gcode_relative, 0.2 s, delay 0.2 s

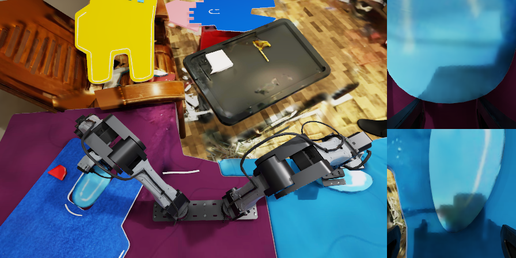R 127 -459 75, 2 -37 -93, -100 -2 -1, 98. L 185 406 15, -33 17 -93, 49 87 -2, 50. Camera -104 29 838, 48 1 -88, -2 -100 -2

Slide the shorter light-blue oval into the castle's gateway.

T1 G91 G1 X-0.1 Y-0.3 Z0.0 A-0.1 B0.0 C-0.2 S98.2
T2 G91 G1 X0.3 Y-0.3 Z0.6 A0.0 B0.0 C0.0 S50.1
